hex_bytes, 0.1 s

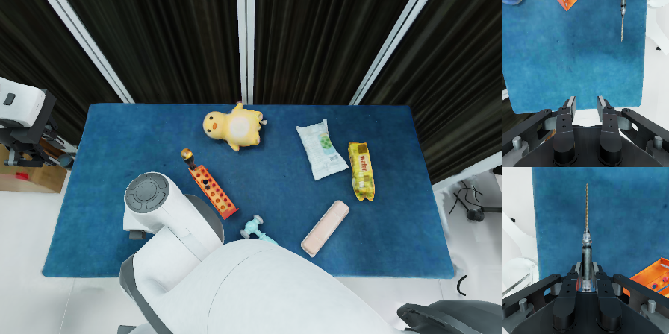R -175 726 125, -6 100 0, -4 -1 100, 15. L -416 524 252, 0 100 -1, -6 -1 -100, 32. Camera 833, 1 92 39, 100 -2 0

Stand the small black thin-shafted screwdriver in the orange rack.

7FB7F97DD8087D286AFFF800800800800800800A12
